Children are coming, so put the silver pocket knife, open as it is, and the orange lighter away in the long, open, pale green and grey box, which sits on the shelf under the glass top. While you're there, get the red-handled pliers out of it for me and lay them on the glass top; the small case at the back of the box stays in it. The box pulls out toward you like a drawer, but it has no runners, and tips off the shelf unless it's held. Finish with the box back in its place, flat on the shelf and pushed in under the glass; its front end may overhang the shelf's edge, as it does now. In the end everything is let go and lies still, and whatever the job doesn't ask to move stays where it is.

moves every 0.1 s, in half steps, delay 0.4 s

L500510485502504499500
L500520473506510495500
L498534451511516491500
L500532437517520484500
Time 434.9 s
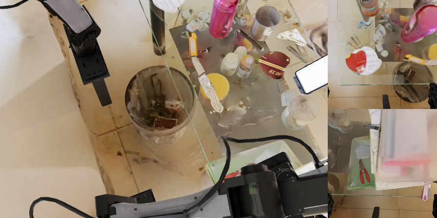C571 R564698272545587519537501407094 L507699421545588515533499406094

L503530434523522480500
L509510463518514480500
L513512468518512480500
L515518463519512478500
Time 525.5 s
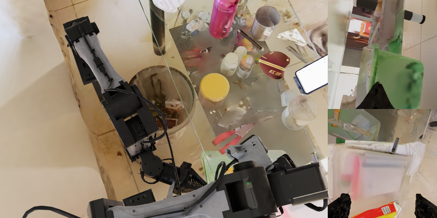C571 R561708281539588529574452547062 L535800288594514470480596483000

L523560498521502508500
L527562502521502508500
L529564502521502508500
L519566506521504508500
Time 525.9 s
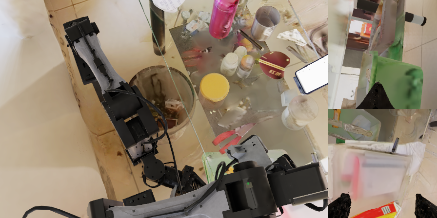C571 R561708281539588529574452547062 L537799285594513469481597482000

L515566504520504510500
L513566504520506510500
L516564501518506509500
L513564504518506509500
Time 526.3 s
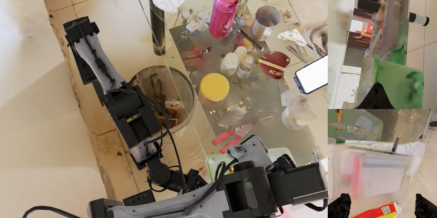C571 R561708281539588529574452547062 L541799283595513471481597482000

L512564503518506509500
L512564503519506508500
L512564501519506508500
L509564505519506508500
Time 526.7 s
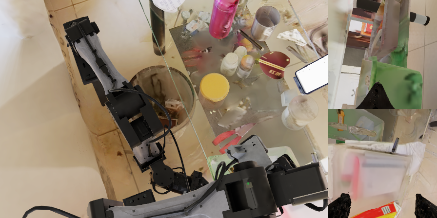C571 R561708281539588529574452547062 L544799282595514472481597483000

L506564508518506509500
L503562511518506509500
L503562511518506509500
L503560511516506509500
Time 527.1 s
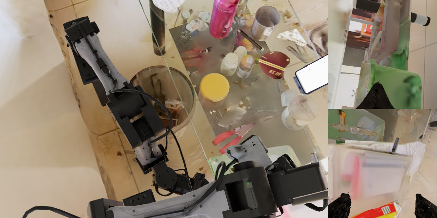C571 R561708281539588529574452547062 L545799281595513472481597483000

L501560511516506509500
L500552508515506506500
L498536506511504505500
L499512498506504502500
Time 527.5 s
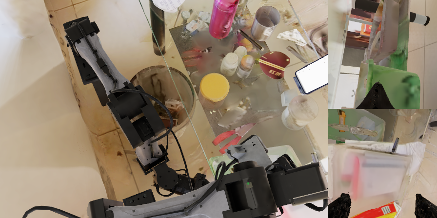C571 R561708281539588529574452547062 L546801281595515471480597484000

L500496492
L500490492
L501492496
L500494500
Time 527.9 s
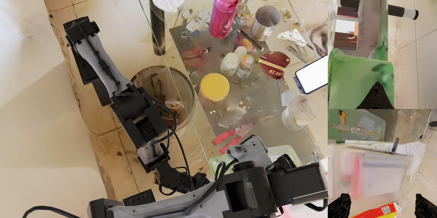C571 R561708281539588529574452547062 L546808283594520471476597492000

L500494500
L500496500
L500496500
L500496500
